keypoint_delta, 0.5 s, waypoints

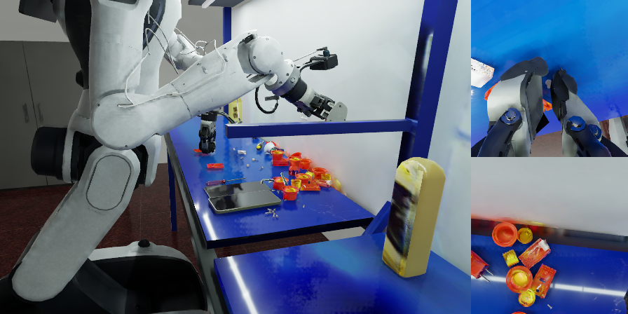R 231 135 778, 76 59 29, 38 -3 -92, 120. L -105 310 1100, -10 99 -2, -18 -4 -98, 3. Camera 324, 0 29 96, 100 -1 0

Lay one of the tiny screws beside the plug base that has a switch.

L501493500496499486501500516
